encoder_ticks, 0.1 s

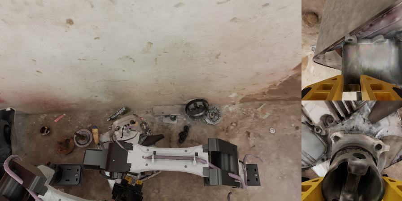R joints 86 115 99 -73 8 94, 50 43 110, 14 1 -99, -14 -99 -2, 58. L joints -113 103 64 -54 -35 86, -25 29 56, 55 -18 -82, 33 94 1, 18. Camera -27 -47 893, 35 2 -94, 0 -100 -2
3025,3352,3171,1213,2143,3121,58,767,3225,2774,1439,1652,3027,18

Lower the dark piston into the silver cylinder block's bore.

3009,3411,3187,1201,2096,3098,18,767,3226,2772,1437,1658,3025,0
